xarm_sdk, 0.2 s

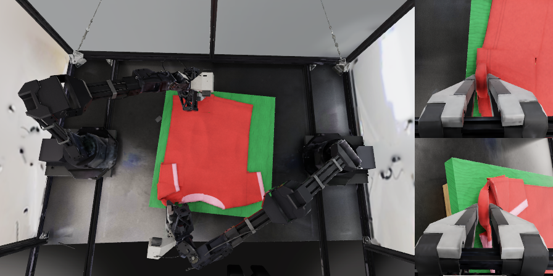R -184 139 99, 68 50 -53, 68 -18 71, 12. L 226 33 93, 16 -49 -86, -98 0 -18, 12. Camera -148 14 962, 23 0 -97, 3 -100 1
right.set_servo_cartesian([-184.2, 139.3, 99.4, 126.9, -27.8, 106.7])
right.set_gripper_position(165)
left.set_servo_cartesian([226.5, 33.1, 93.4, -167.9, -28.9, -95.8])
left.set_gripper_position(167)

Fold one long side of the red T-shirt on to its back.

right.set_servo_cartesian([-184.3, 139.3, 99.3, 126.9, -27.8, 106.7])
right.set_gripper_position(0)
left.set_servo_cartesian([226.6, 30.0, 96.7, -167.5, -29.5, -95.9])
left.set_gripper_position(0)
